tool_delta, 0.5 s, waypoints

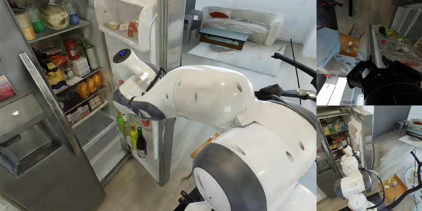R -36 551 639, 24 91 35, -85 2 52, 44. Camera 1756, 0 66 75, 100 0 0

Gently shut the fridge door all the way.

R512424526474517436501
